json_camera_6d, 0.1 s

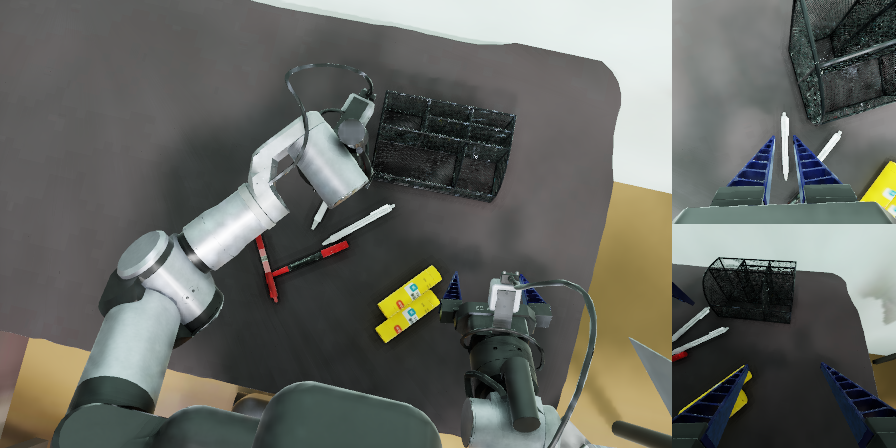R 249 88 1188, 4 -70 72, 100 4 -2, 103. L 10 -99 1249, 13 -8 99, 89 45 -8, 29. Camera 1278, 0 -15 -99
{"right": {"position": [0.249, 0.088, 1.188], "rotation": [0.019, -0.717, -0.697, 0.999, 0.042, -0.015], "gripper": 0.103}, "left": {"position": [0.010, -0.099, 1.249], "rotation": [0.442, -0.888, -0.129, 0.888, 0.453, -0.077], "gripper": 0.029}}

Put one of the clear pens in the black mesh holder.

{"right": {"position": [0.249, 0.088, 1.188], "rotation": [0.019, -0.717, -0.697, 0.999, 0.042, -0.015], "gripper": 0.103}, "left": {"position": [0.012, -0.101, 1.259], "rotation": [0.443, -0.887, -0.129, 0.887, 0.454, -0.078], "gripper": 0.029}}
